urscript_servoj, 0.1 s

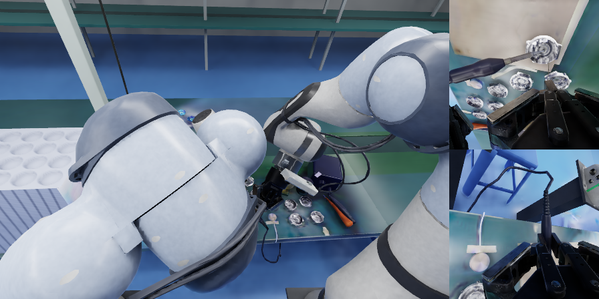R joints 14 9 -6 -145 38 112 -33, 277 -132 79, -57 49 -66, -1 80 60, 16. L joints 86 -41 -121 -124 -88 129 98, 440 -103 50, 0 -45 -89, 96 25 -13, 1. Camera -87 10 742, 71 -4 -70, -2 -100 4
servoj([0.2507, 0.1637, -0.1132, -2.5332, 0.6674, 1.9621, -0.5810]) # right
rq_move(209) # right
servoj([1.4964, -0.7181, -2.1103, -2.1640, -1.5427, 2.2467, 1.7050]) # left
rq_move(252) # left

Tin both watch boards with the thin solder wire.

servoj([0.2425, 0.1672, -0.1196, -2.5091, 0.6605, 1.9156, -0.5628]) # right
rq_move(255) # right
servoj([1.5023, -0.7504, -2.1119, -2.1433, -1.5451, 2.2338, 1.6938]) # left
rq_move(255) # left
